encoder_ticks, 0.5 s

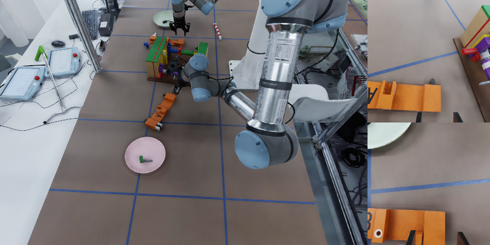R joints 40 -64 103 -107 110 -209, 459 -313 89, -4 -25 -97, -99 15 0, 60. L joints -34 -99 -109 -131 -98 -54, 458 250 128, 38 -32 -87, -36 -91 18, 46. Camera 377 1112 1026, 3 -58 -82, -100 -4 0
2502,1317,3224,833,3300,-331,60,1660,922,810,561,930,1437,46

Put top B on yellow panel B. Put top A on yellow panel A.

2502,1317,3224,833,3300,-331,60,1680,981,830,461,1015,1458,46
